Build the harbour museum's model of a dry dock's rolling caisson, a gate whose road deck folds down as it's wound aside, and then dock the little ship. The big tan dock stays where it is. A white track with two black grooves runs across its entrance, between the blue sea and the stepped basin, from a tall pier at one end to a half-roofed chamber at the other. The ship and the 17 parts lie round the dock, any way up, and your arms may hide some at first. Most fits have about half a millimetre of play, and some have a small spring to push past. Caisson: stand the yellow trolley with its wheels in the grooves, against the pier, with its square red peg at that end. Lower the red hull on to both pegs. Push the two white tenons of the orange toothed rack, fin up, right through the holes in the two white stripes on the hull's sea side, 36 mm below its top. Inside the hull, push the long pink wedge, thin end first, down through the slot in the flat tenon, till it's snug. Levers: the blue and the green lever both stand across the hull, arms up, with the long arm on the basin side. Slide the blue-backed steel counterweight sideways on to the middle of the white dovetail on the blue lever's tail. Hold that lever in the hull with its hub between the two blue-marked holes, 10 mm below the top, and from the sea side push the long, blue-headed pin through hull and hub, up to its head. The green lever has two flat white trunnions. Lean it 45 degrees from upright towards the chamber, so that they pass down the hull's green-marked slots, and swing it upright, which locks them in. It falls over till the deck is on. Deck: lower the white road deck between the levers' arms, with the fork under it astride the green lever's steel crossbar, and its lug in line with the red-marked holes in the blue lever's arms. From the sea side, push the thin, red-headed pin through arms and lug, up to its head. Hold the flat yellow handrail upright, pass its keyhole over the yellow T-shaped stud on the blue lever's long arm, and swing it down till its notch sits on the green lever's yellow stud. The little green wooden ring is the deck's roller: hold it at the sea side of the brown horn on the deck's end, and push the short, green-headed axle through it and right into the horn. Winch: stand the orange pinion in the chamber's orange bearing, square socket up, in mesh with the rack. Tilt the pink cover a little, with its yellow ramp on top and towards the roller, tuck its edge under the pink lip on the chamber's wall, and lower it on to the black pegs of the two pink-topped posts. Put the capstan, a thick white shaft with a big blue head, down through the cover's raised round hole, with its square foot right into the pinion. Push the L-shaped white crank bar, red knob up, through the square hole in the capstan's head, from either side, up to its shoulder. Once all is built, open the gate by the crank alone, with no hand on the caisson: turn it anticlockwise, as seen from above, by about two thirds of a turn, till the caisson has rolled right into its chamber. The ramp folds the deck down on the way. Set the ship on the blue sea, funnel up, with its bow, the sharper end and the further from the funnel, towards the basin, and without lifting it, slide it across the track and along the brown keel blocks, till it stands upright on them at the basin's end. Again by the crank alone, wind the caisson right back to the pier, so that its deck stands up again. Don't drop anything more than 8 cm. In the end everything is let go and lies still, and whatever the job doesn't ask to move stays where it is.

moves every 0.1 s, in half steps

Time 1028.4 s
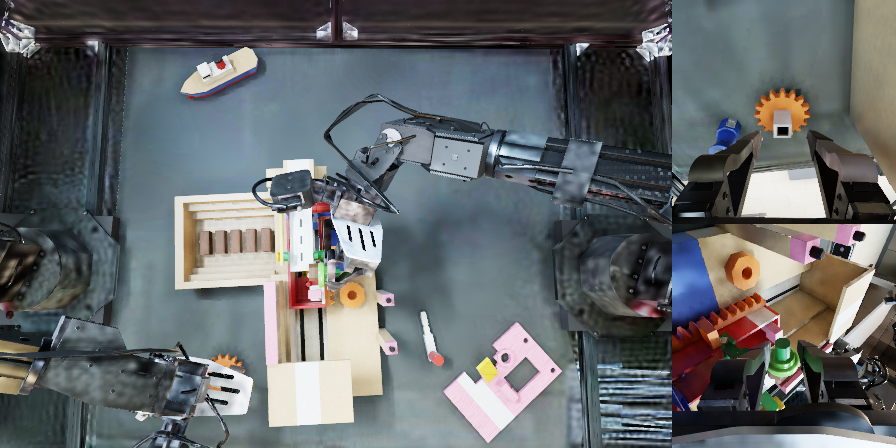C584 R498638247463565433506430429025 L455659206498597475599498484043

L496524495
L497524497
L495524497
L495520497
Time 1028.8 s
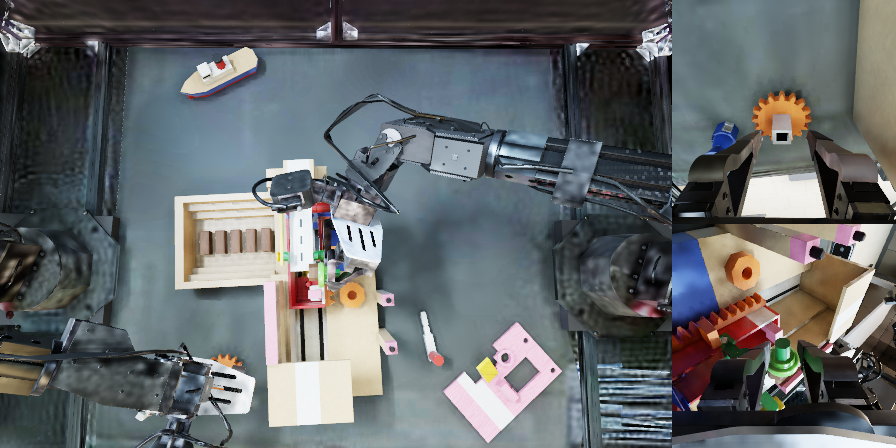C584 R498638247463565433506430429025 L455661206498597475599498484043

L495516497
L495514497
L496514499
L496514499
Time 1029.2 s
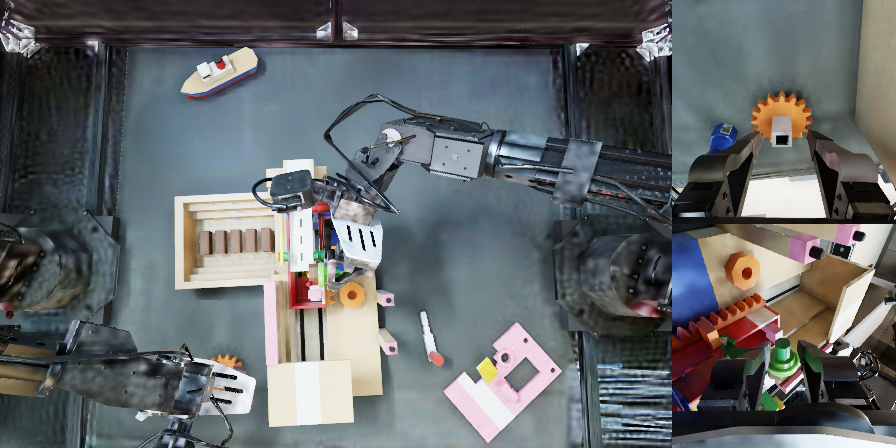C584 R498638247463565433506430429025 L455663205498597475599498484043

L496512499
L496510499
L494508502
L494508502
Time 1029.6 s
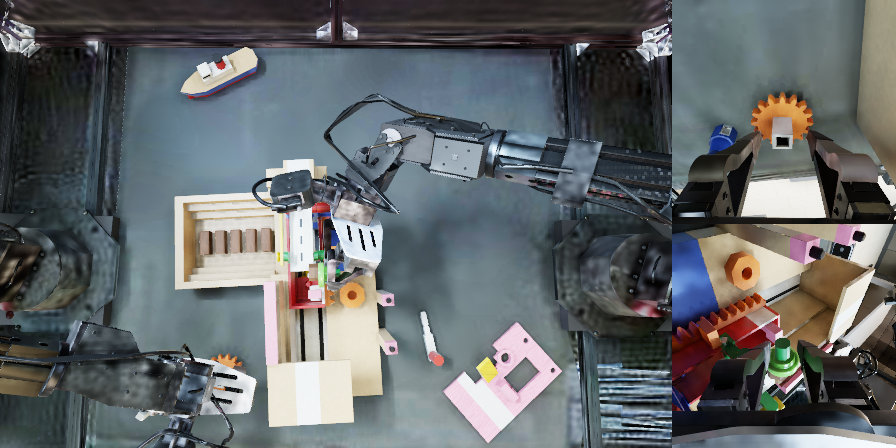C584 R498638247463565433506430429025 L454663205497597475599498484043

L496504501
hold
hold
L498504501
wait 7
L498500501500500500460
L500500500500500500460
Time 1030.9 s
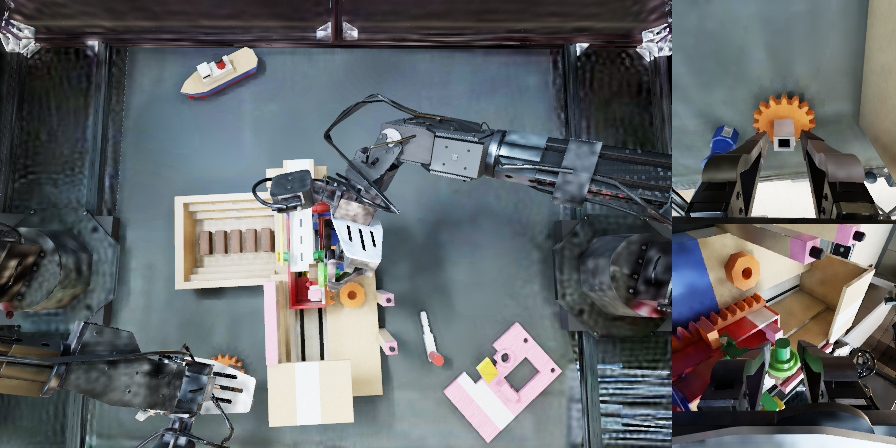C584 R498638247463565433506430429025 L454664205497597475599499484024

L500500500500500500472
L500500500500500500482
L500500500500500500482
L502498499499500498482
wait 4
R505492509500500500508
R510484518500500500508
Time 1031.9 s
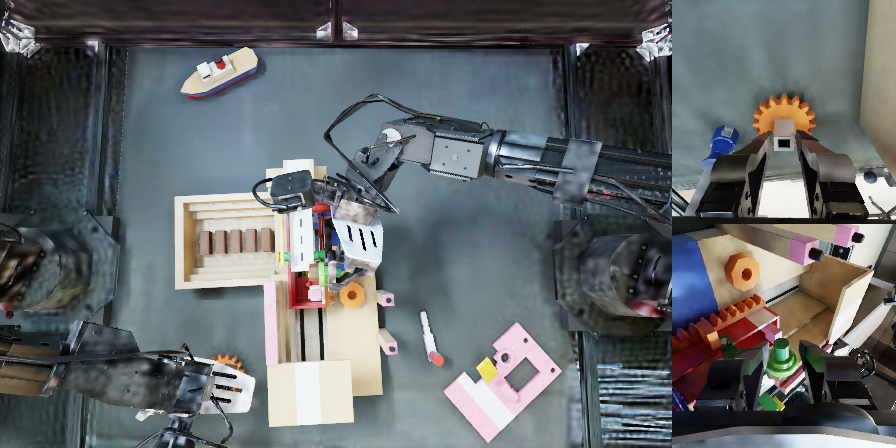C584 R499638247464564433506430429029 L454664205497597475599499484020

R513472525500500500505
R511464526
R508440518504500505500
R505422509505496509500
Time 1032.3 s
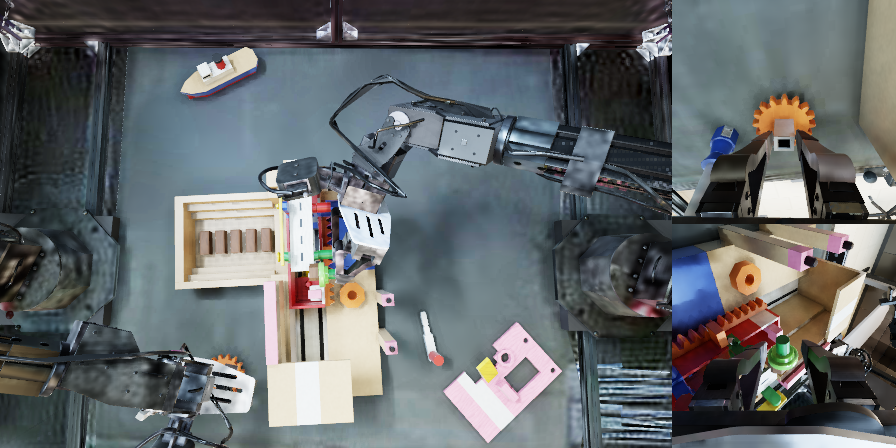C584 R501636250466565432504429430033 L454664205497597475599499484020

R512426485509484514500
R523442467512472517500
R528460453513464521500
R532472445513460521500
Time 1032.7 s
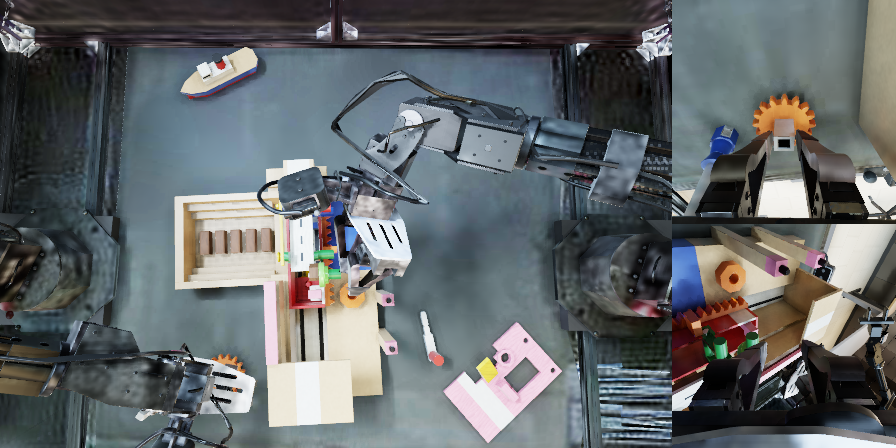C584 R505628246470565431519433428033 L454664205497597475599499484020

R536484444513460519500
R540492444512460517500
R542496448510460518500
R544496447508460518500
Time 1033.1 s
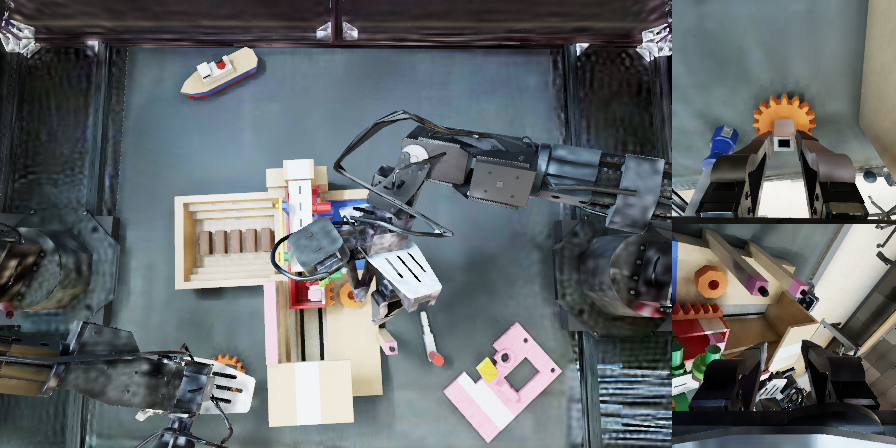C584 R512627236481567429546442433033 L454664205497597475599499484019

R544498449508460518500
R545498453508460518500
R547498452506458517500
R548498454506460517500
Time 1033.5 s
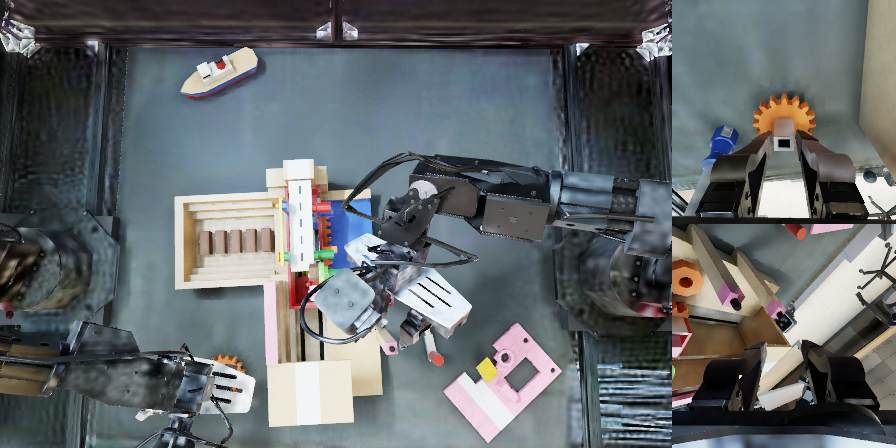C584 R519627228492569428568451445033 L454664205497597475599499484019

R551498456506460517500 L500484500
R549498458504460518500 L502466499
R552500459503458516500 L502452499
R553502463503458516500 L507444496
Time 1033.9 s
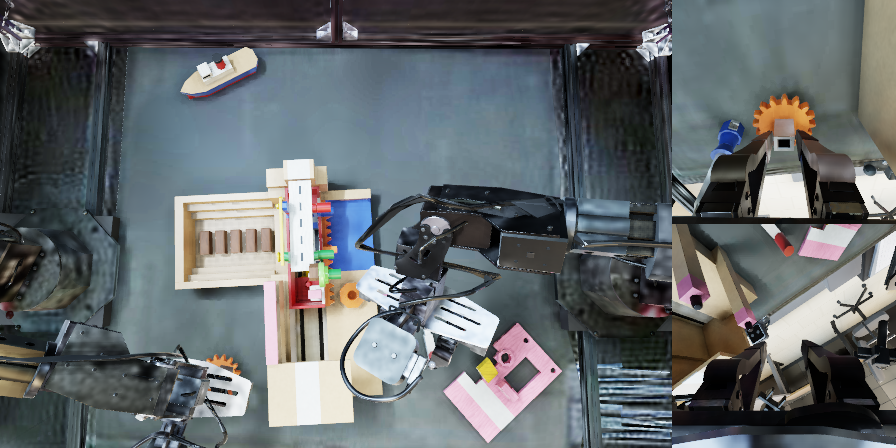C584 R526628222501570429582459461033 L453660206496597476598499483019

R553500463501458516500 L509442495
R554500465501460516500 L513442494
R552500468499460515500 L516430490
R549502471498464513500 L521424487
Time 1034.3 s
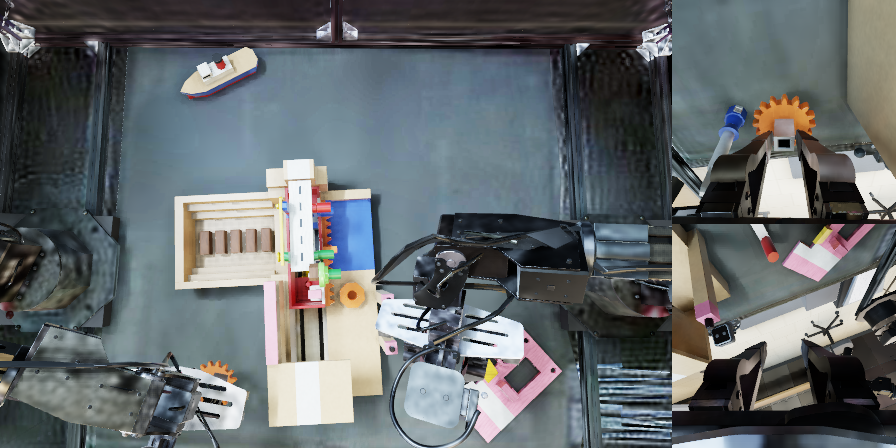C584 R535628216513571430594469486033 L454649205496597476599499483019

R537502479501474508500 L517438488
R530500483500480506500 L516446490
R525500487499484504500 L511450490497498499490
R522500490499486504500 L511452490
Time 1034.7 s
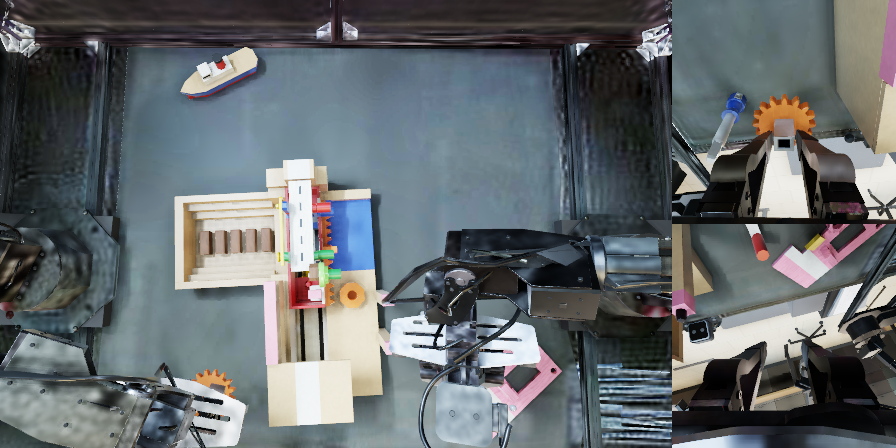C584 R540629213518571432596474497033 L456641204496597475599500483019

R520500491499488503500 L510458492
R518500492499490503500 L508464493
R515500493501492502500 L508468493
R515500493501492502500 L508472493
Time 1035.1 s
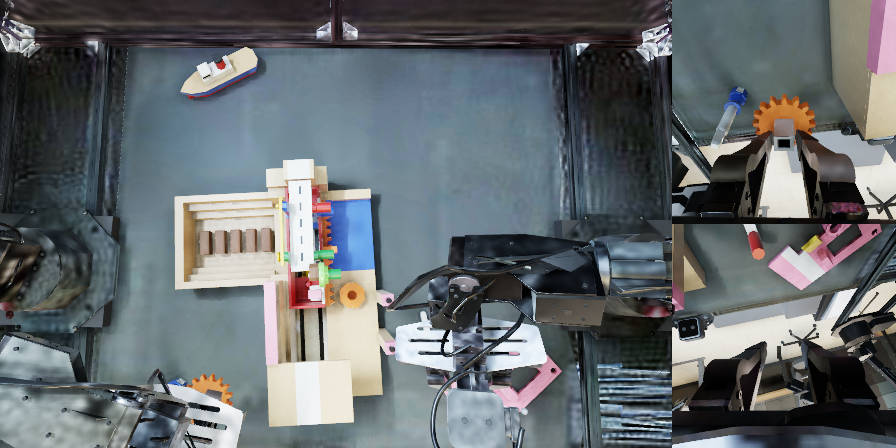C584 R542629212520571433597475502033 L456637204496597475599500483019

R513500494501492502500 L508472493
R515500493498492501500 L508474493
R513500496500494500500 L510474492
R511500496 L508480493
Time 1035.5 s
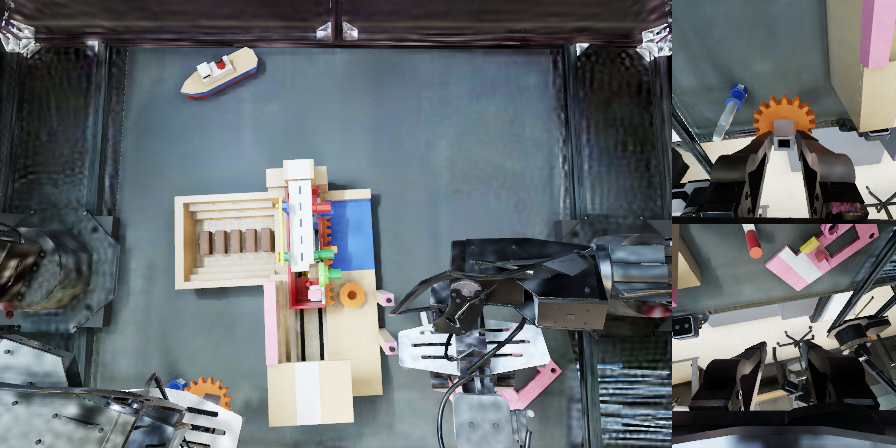C584 R543629212521571433597476505033 L456634204496597475599500483019

R509498497 L506484494
R507500496 L505488496
R507500496 L507490496
R508500497 L506488494
R508500497 L506488494
R505498496 L506488494
R505500496 L506490494
R505498496 L506490494
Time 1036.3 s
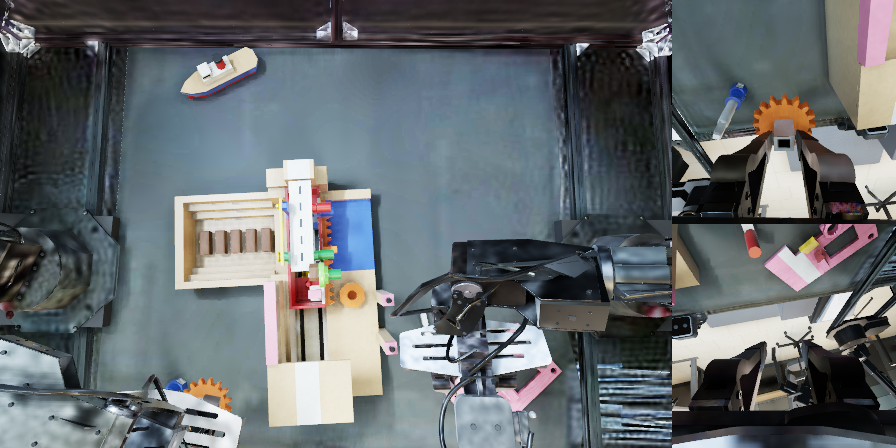C584 R543629212521571433597476506033 L457633204496597475599499483019

R506498498 L505492496
R506498498 L504494494
R505498496 L504494494
R506498498 L503492497
R506498498 L503494497
R506498498 L503494497
R506500498 L503494497
R506500498 L503494497
R505500496 L503494495
R505500496 L505494496
R506500498 L503496495
R506500498 L501496497
R506500498 L501496497
R506500498 L501496497
R505500496 L501496497
R505500496
R505500496 L501498497
R505500496 L501498497
R506500498
R506500498
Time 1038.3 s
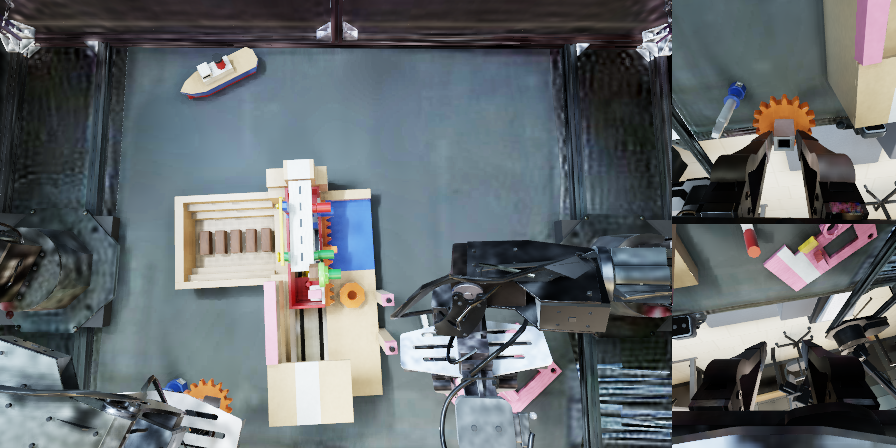C584 R543629211522571433597476506033 L457632203497597475599499484019

hold
hold
L501496497
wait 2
R513500494497490505500 L500470500
R524502490496480508500 L501440502
R533502485497474509500 L501420502
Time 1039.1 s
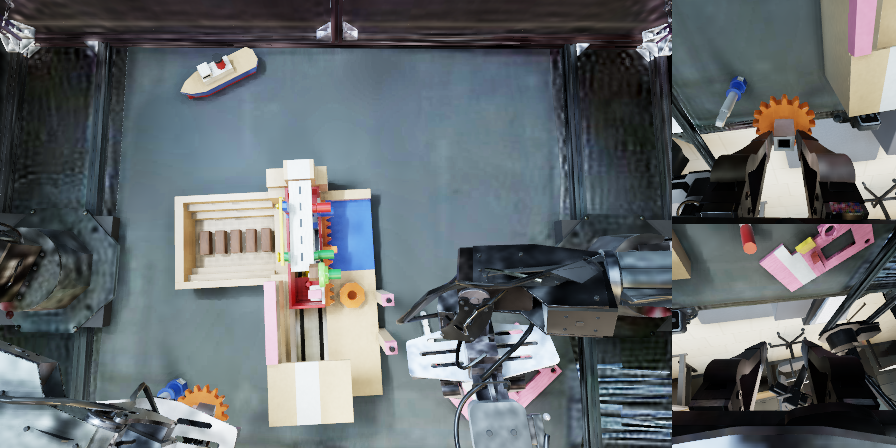C584 R546629210524571434597480514033 L457626203497597474599499484019

R522502490499482504500 L501446502
R522502490499482504500 L501446508501498502490
R527502491498478507500 L502438512503492501490
R532502489496474508500 L503424516504490501490
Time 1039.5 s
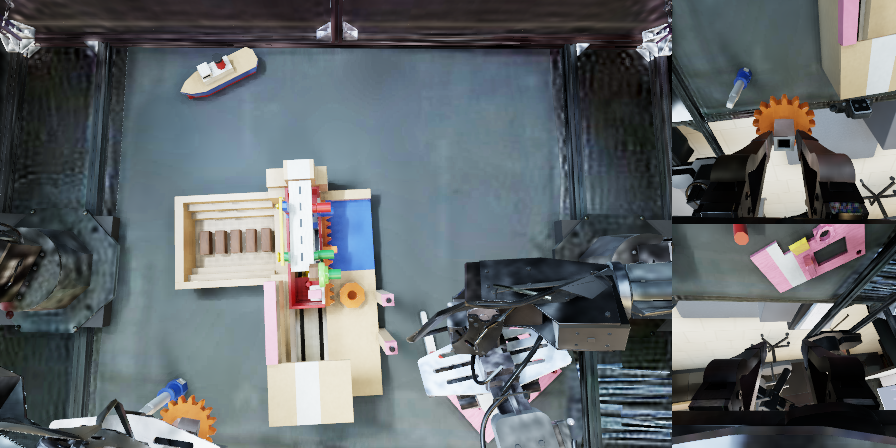C584 R550629209529572436596484525033 L457616203497597474599499485019

R525502492497484503500 L504448513502492499490
R529504492496478506500 L524464521502480499490
R539504489495470510500 L541472528504466501490
R550506485493462511500 L560490533504456501490
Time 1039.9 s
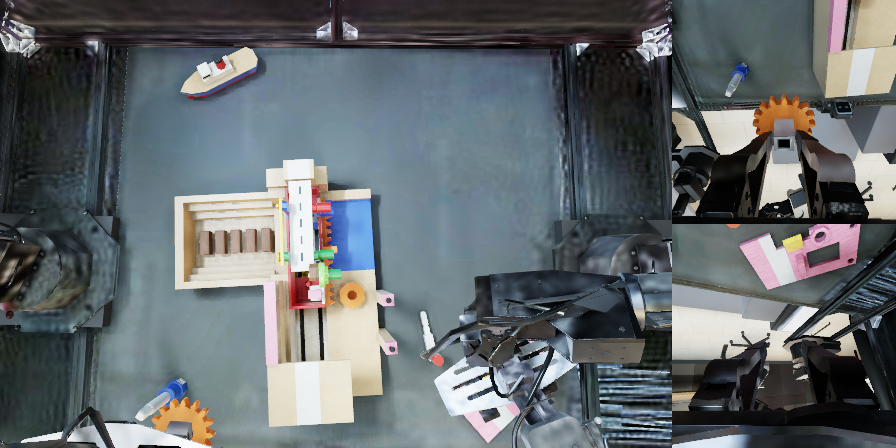C584 R557630207535571440590491542033 L460606206501597475600499499019

R552510487493460511500 L568514532505454503490
R542536488492462509500 L568526532505456503490
R534560489492466507500 L568528534504458501490
R523556492494478502500 L551522527503470501490
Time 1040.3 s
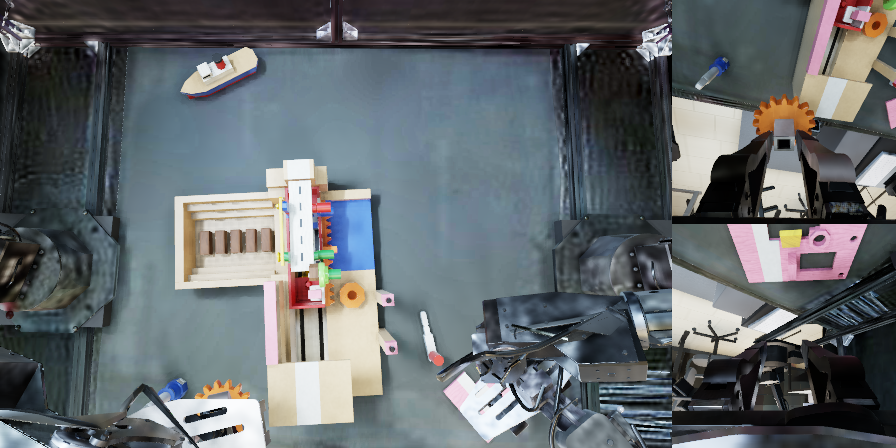C584 R564635205543571445578501562033 L470609210506597477597500525019

R511564494497490499500 L547520526502472499490
R503576497499496498500 L547522528502470499490
R501578497 L547524528503470501490
R504580499 L554526535503466501490
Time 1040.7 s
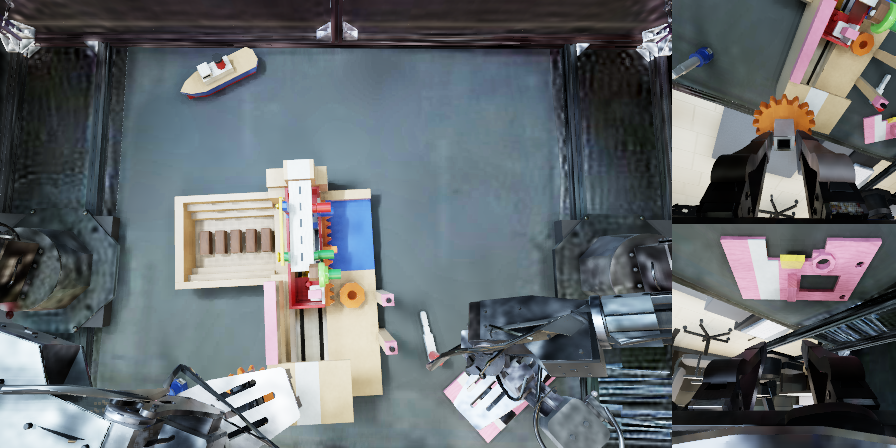C584 R565646204544571445576503565033 L478612213509597479591500541019

R506586500501498496500 L560528539502460499490
R506562500 L547522533502470499490
R509556501 L548524535502470499490
R511558501 L556528540502464499490
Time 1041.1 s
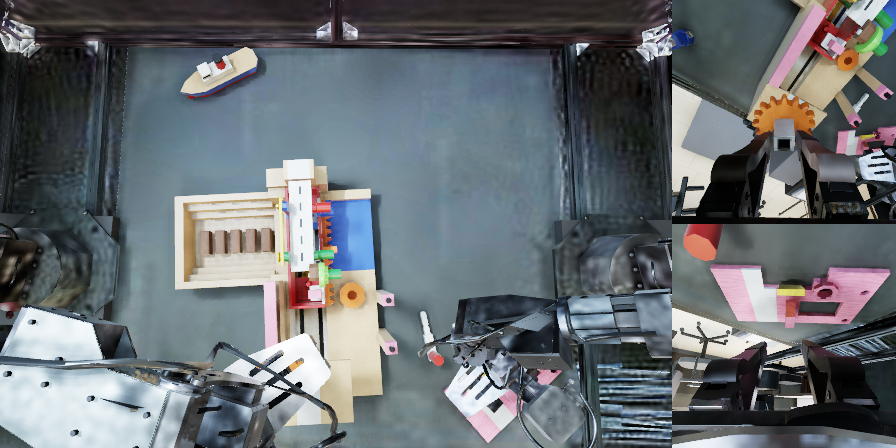C584 R565656204545571446575503566033 L484614217513597481583500556019

R514556497 L563532550502456499490
R517550494503500497500 L565534556501454497490
R516536492 L563532557501456497490
R516526492 L558532554501458497490
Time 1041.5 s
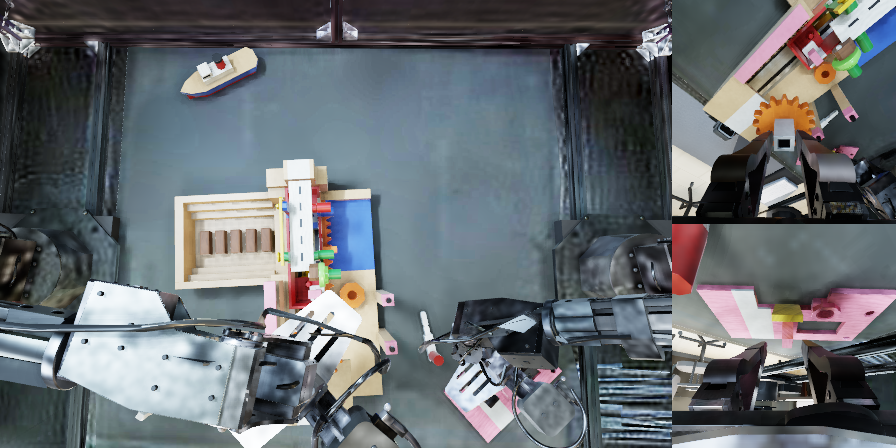C584 R567663203545572446575503566033 L495619223517597484565501576019

R511516494 L541520539501472497490
R508512497 L534520539501476497490
R506508500 L533518535501478497490
R507508502 L529518535502480499490
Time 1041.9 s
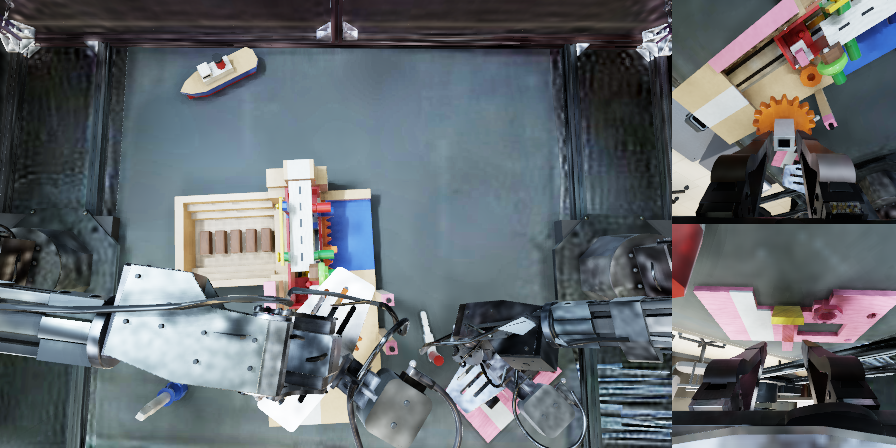C584 R568664203545572446575503566033 L501623229521597487551501586019

R507508502 L526516533502482499490
R507508502 L523514532501484497490
R507508502 L523512530501484497490
R507508502 L517508526501488497490
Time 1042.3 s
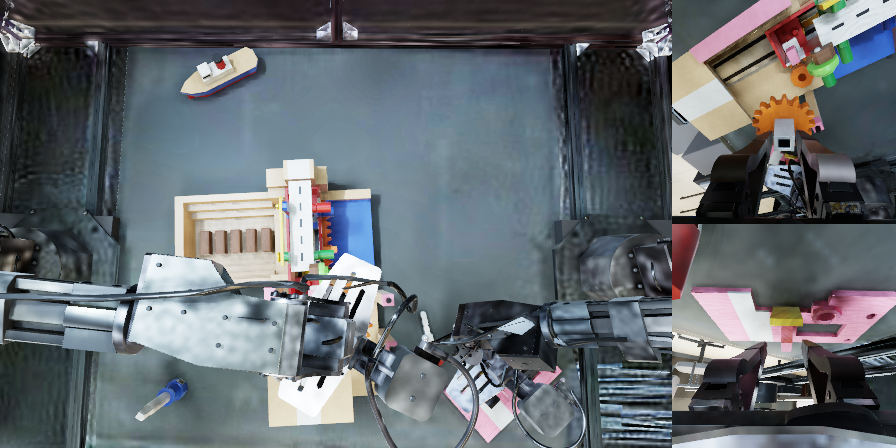C584 R568665203545571447575502566033 L504625232522597488543501590019

R504504501 L515508525502490499490
L515508525502490499490
L515508527501488497490
L512506523501492497490
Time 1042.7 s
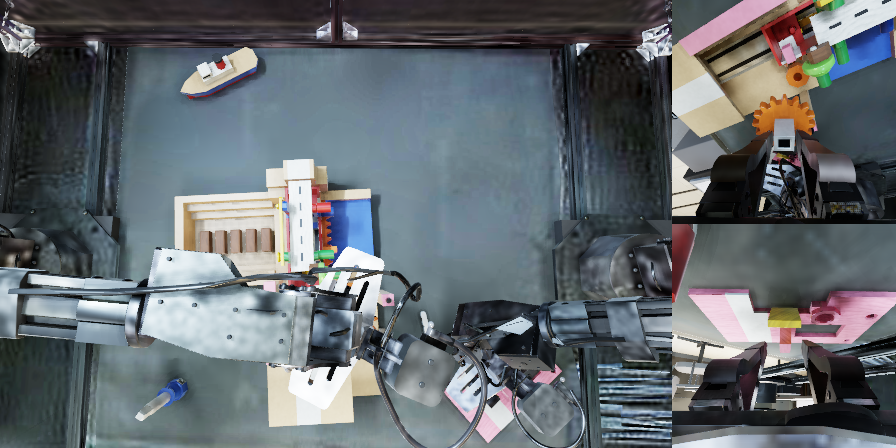C584 R568665203546571447575502566033 L506626233523597489539501592019

L511506521502492499490
L511508521502492499490
L508506518502494499490
L506504519
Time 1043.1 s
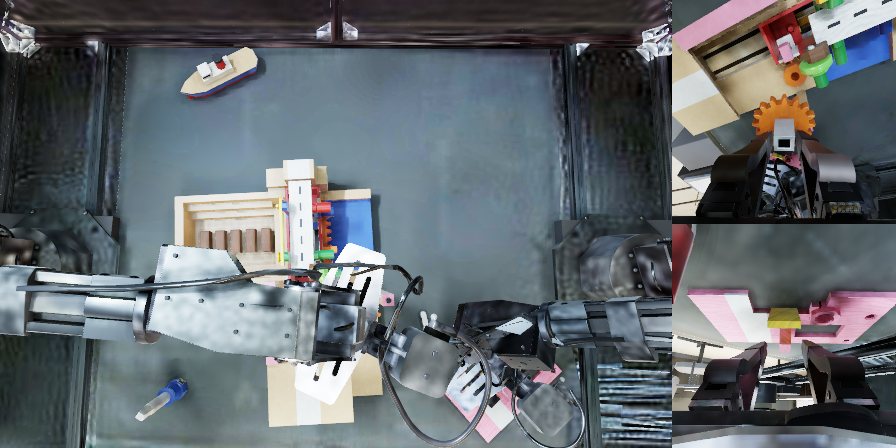C584 R568665203546571447575501566033 L507627234523597490536501593019

L506502517
L505502515
L505502515
L505502515
L505504515
L505504515
L504502513
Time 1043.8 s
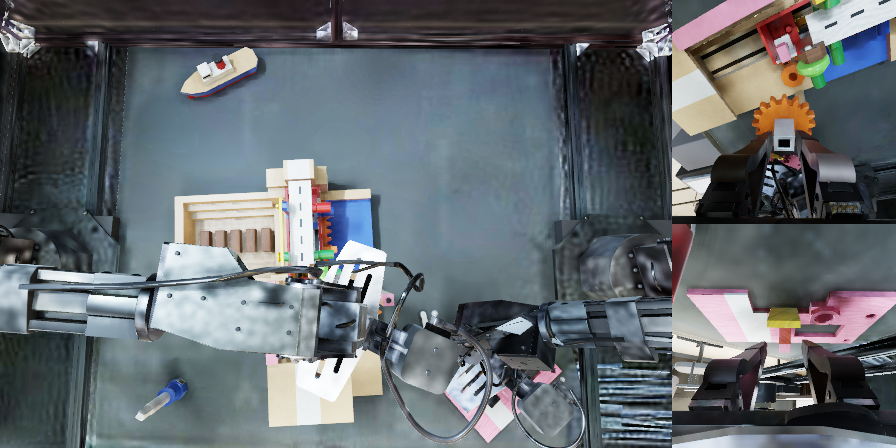C584 R568665203546571447575501566033 L507627235523597490536501593019

L504500511
L503500509
L503500508
L502500506
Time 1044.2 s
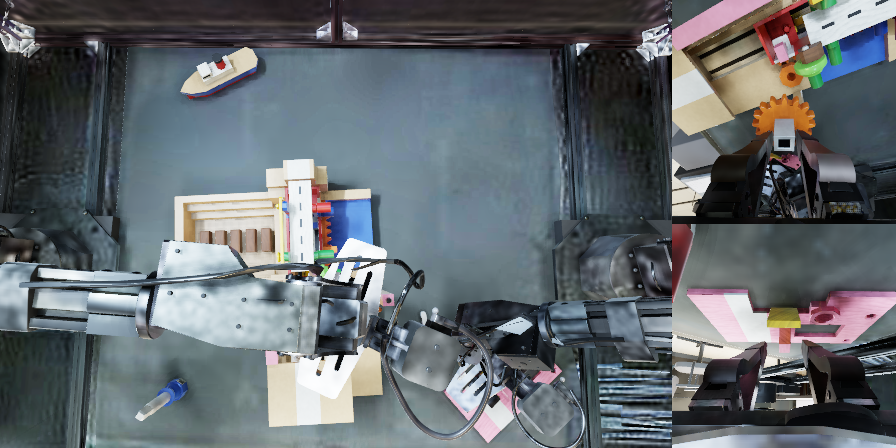C584 R568665203546571447575501566033 L507627236524597490535501594019

L502500506
L502500506
L502500506
L502500506
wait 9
R504508492
R508514487
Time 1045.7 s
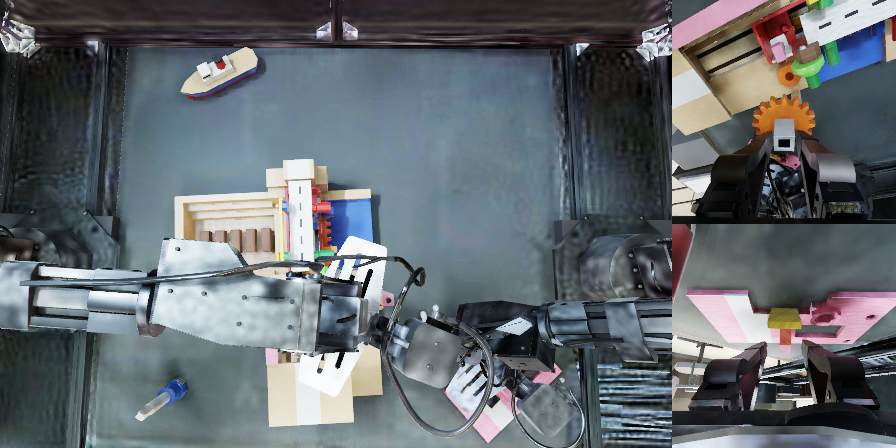C584 R569666202546571447575501566033 L508627236524597491535500594019

R511520484
R511518484
R509514489
R509512490
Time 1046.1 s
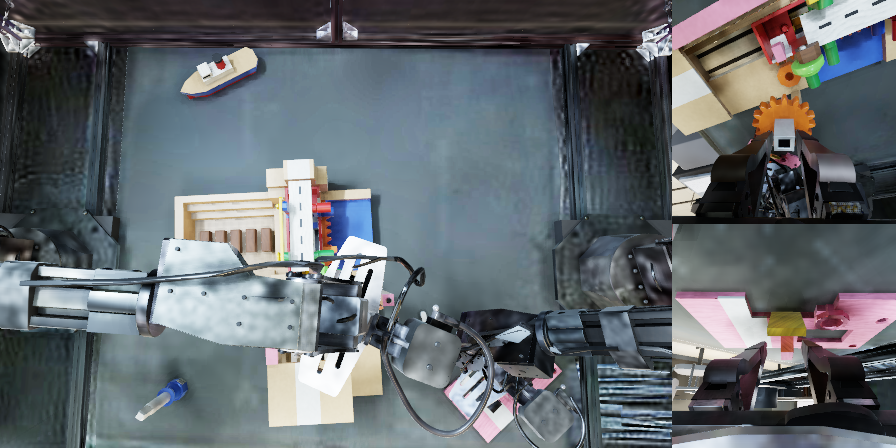C584 R570668200546571447575501566033 L508627236524597491535500594019

R508514491
R508512491
R506510494
R505506496
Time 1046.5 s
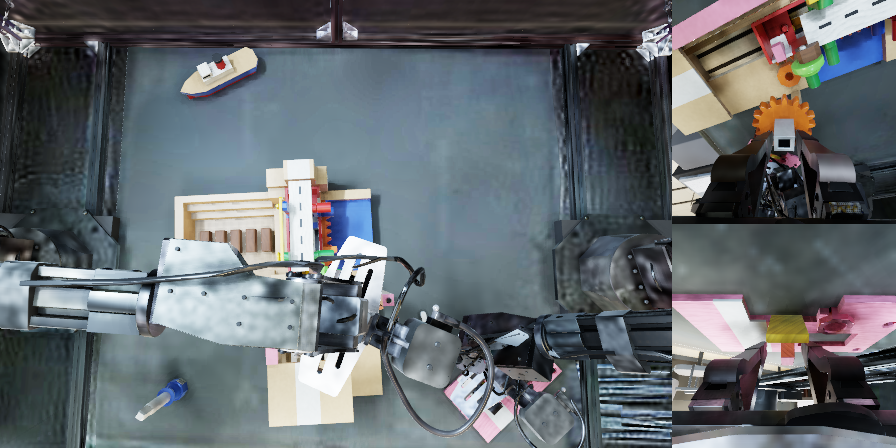C584 R571670199546571447575501566033 L508627236524597491535500594019

R505506496
R505506496
R503504497
hold
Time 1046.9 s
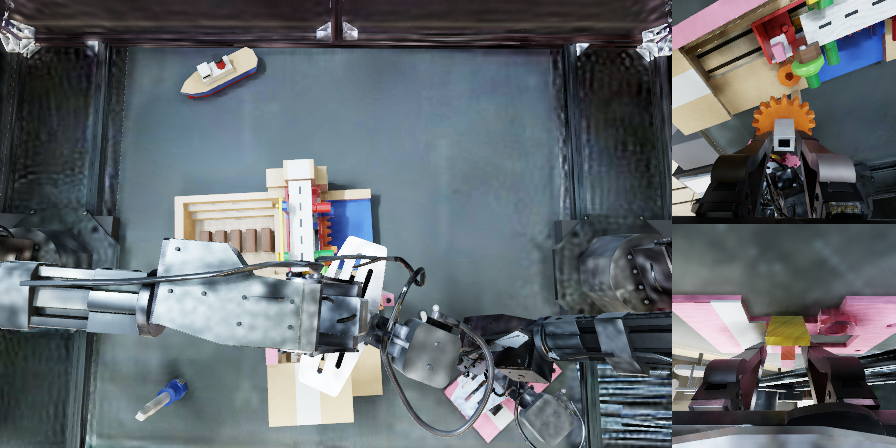C584 R572671198546571447575501566033 L508627236524597491535500594019

hold
hold
R502502499498500501466
R502500499499500498466
R503500501499500498480
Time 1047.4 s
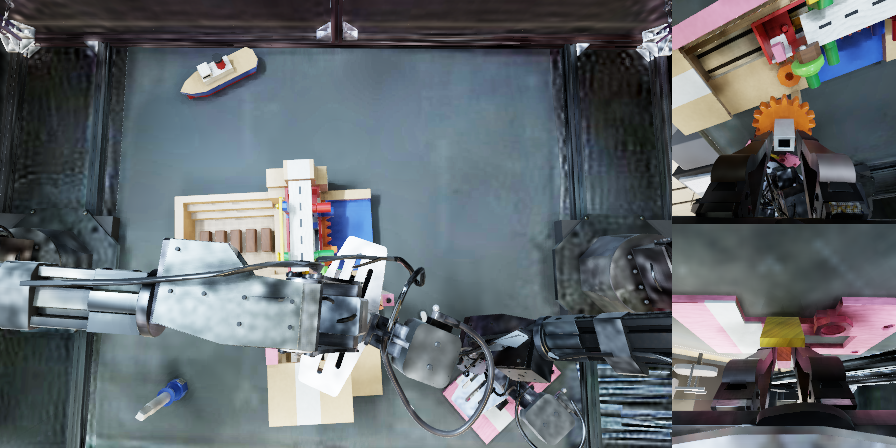C584 R572671198546571447575501566012 L508627236524597491535500594019

R500500500500500500489
R500500500500500500489
R501500502500500500489
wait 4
L499502498500504500490
L500502500503508501490
L500504500501512502490
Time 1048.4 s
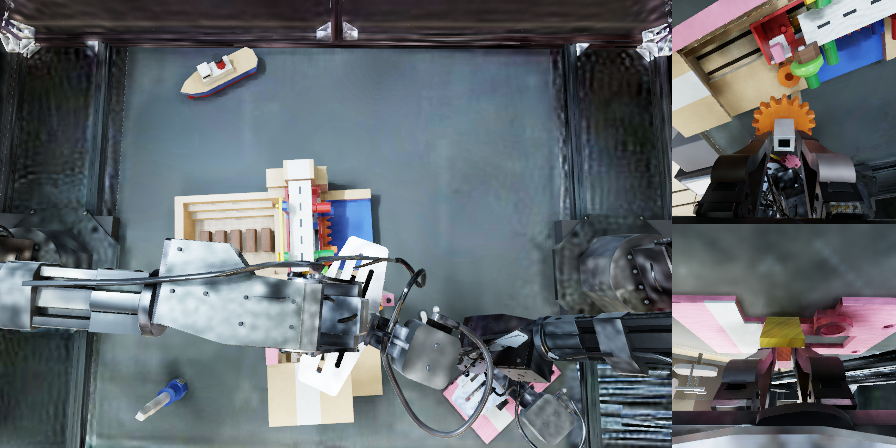C584 R572671198546571447575501566012 L508627236523597491537500593019

L499502498501512502490
L499500498501512502490
L500500500501512502490
L500500500501512502490
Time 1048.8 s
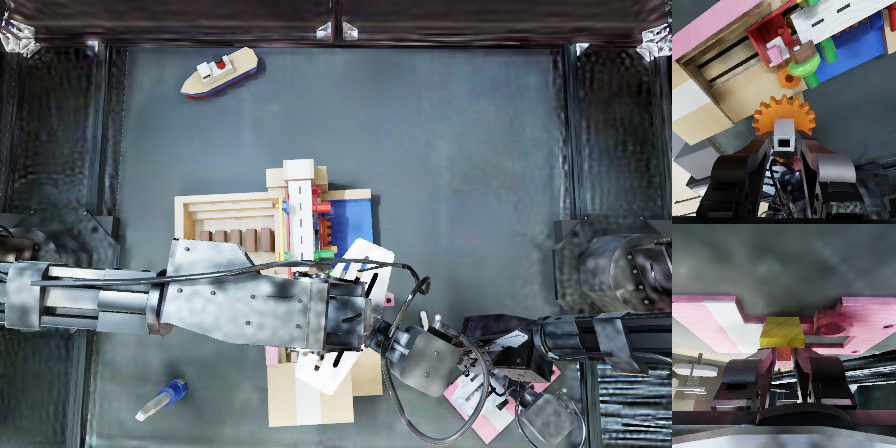C584 R572671198546571447575501566012 L507628236521597490544500590019

L501498502500512500490
L500500500501512502490
L500500500501512502490
L500500500501512502490
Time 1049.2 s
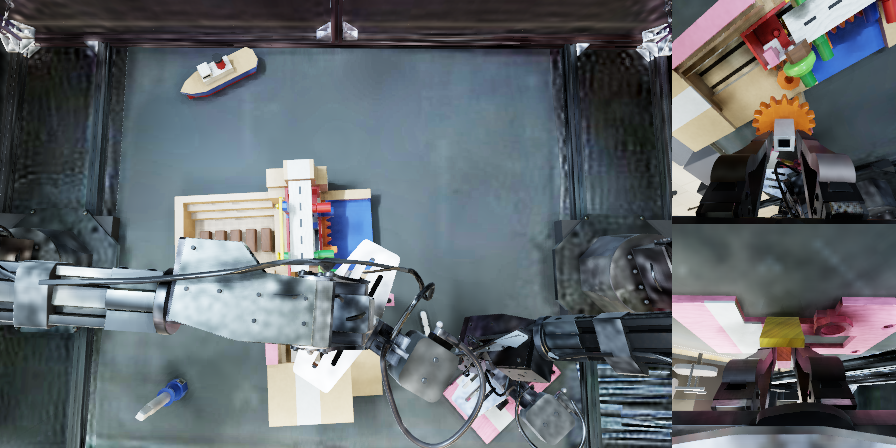C584 R572671198546571447575501566012 L507628236519598489550499586019

L500500500501512502490
L502500499501510502490
L500498500499510503490
L499498498498512501490
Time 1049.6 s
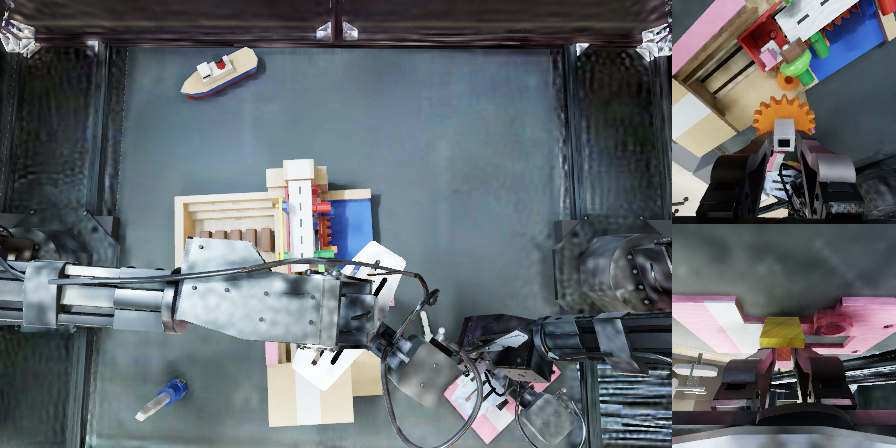C584 R572671198546571447575501566012 L508629236518598489556500583019

L500500500501512502490
L501500502501512502490
L500500500501512502490
L500498500501512502490
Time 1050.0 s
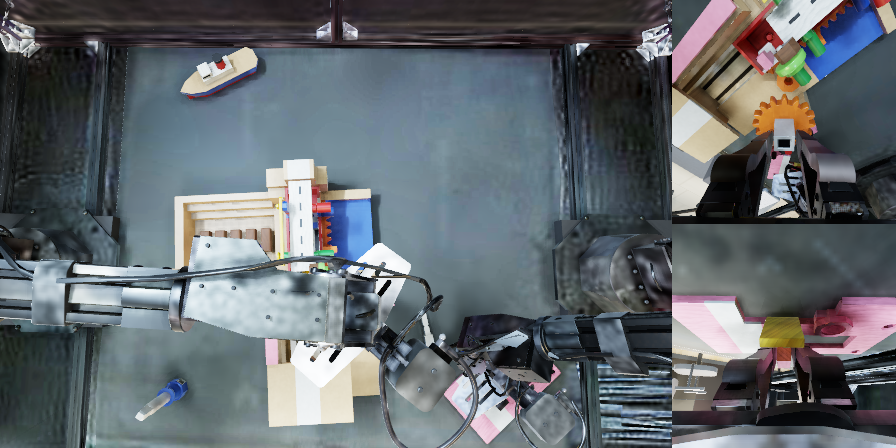C584 R572671198546571447575501566012 L508629236516598488562499578019

L500498500500510500490
L499500498498512501490
L500500500499512503490
L500508500501508502490
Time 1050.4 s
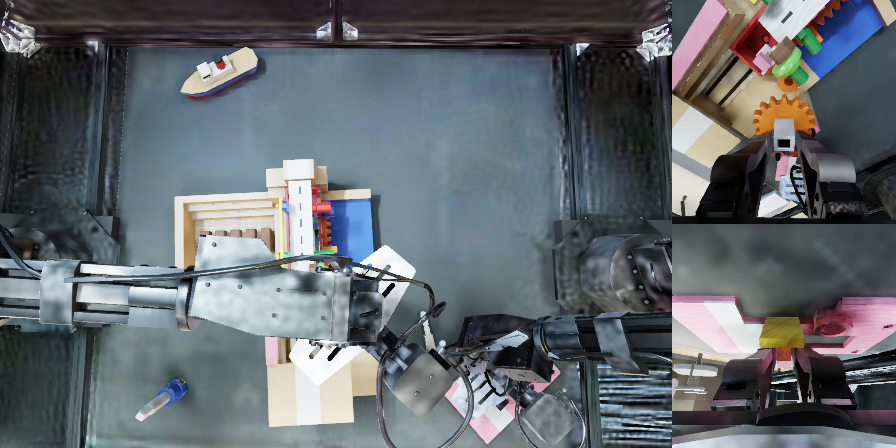C584 R572671198546571447575501566012 L508630235514598488567500574019

L498514501501506502490
L498522501
L494534502
L494538502
